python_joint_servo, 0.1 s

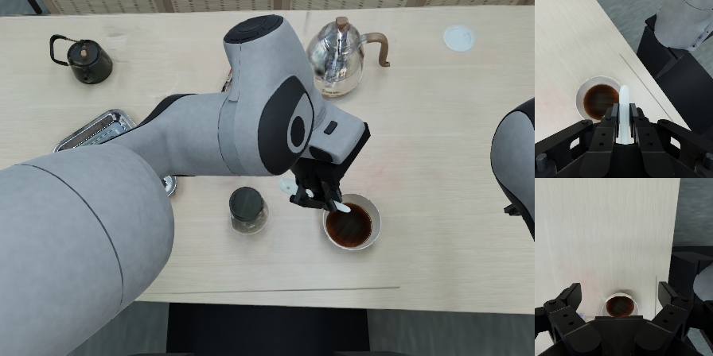R joints -8 -36 -11 -151 -8 114 33, 329 -368 298, -2 -1 -100, -100 0 2, 85. L joints -24 -3 -13 -134 -36 122 64, 325 -116 227, -33 -36 -87, -81 58 7, 11. Camera 120 -10 894, 34 0 -94, -1 -100 0
right.servo_j([-0.132, -0.635, -0.186, -2.630, -0.137, 1.988, 0.568])
right.gripper.move(0.085)
left.servo_j([-0.424, -0.060, -0.220, -2.337, -0.627, 2.125, 1.121])
left.gripper.move(0.011)

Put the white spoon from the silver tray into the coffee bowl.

left.servo_j([-0.454, 0.024, -0.247, -2.278, -0.701, 2.122, 1.210])
left.gripper.move(0.000)
